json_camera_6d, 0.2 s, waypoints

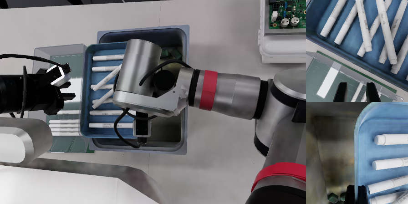R -21 -12 742, 3 14 99, -100 -2 3, 2. L -237 -30 769, 60 -8 80, 44 86 -25, 25. Camera 856, -26 -14 -96
{"right": {"position": [-0.021, -0.012, 0.742], "rotation": [-0.023, 0.989, -0.143, -0.999, -0.018, 0.033], "gripper": 0.002}, "left": {"position": [-0.237, -0.030, 0.769], "rotation": [0.672, -0.498, -0.548, 0.439, 0.864, -0.246], "gripper": 0.025}}

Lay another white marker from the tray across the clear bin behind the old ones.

{"right": {"position": [-0.021, -0.011, 0.742], "rotation": [-0.022, 0.990, -0.142, -0.999, -0.018, 0.032], "gripper": 0.000}, "left": {"position": [-0.199, -0.049, 0.736], "rotation": [0.617, -0.592, -0.519, 0.541, 0.797, -0.266], "gripper": 0.026}}
